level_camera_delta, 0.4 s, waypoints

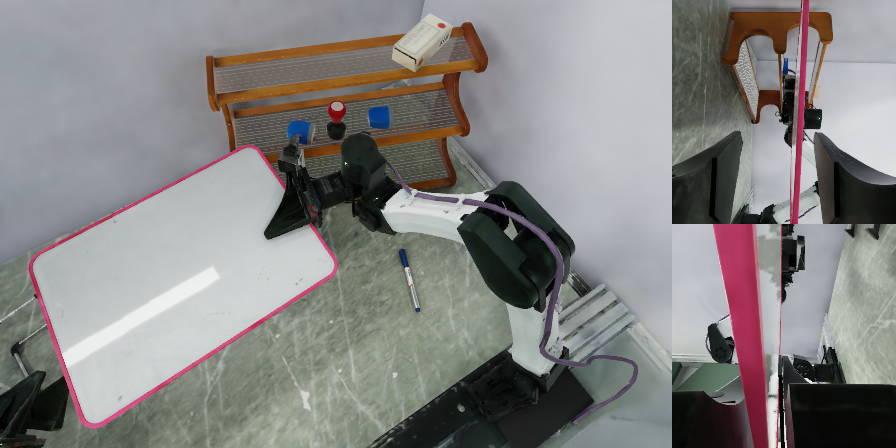R -109 562 246, -93 -1 -37, -2 100 2, 6. L -423 579 14, 9 4 100, 0 -100 4, 51. Camera 767, 0 91 42, 100 0 0

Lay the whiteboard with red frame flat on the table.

R500500500500500500494 L530482537507504500501
